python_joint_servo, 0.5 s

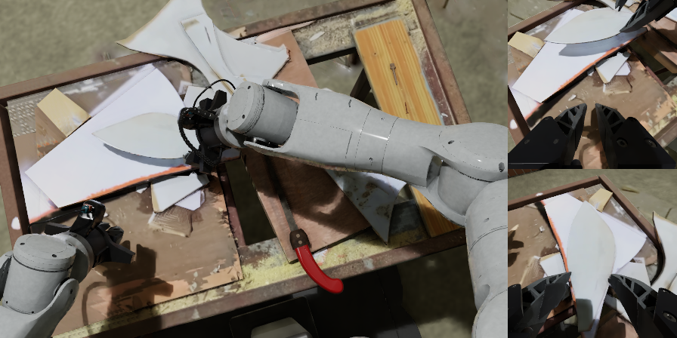R joints -44 -67 10 -75 44 37 12, 432 55 86, 22 50 -84, 90 -44 -3, 63. L joints 84 -17 -42 -116 -62 40 10, 306 235 112, 31 -22 -93, -58 -82 1, 13. Camera 142 17 1100, 20 -5 -98, -27 -96 0
right.servo_j([-0.771, -1.165, 0.181, -1.317, 0.762, 0.649, 0.204])
right.gripper.move(0.063)
left.servo_j([1.464, -0.289, -0.739, -2.027, -1.087, 0.703, 0.175])
left.gripper.move(0.013)

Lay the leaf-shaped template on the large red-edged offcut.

right.servo_j([-0.682, -1.505, 0.042, -0.721, 0.656, 0.375, 0.466])
right.gripper.move(0.023)
left.gripper.move(0.014)
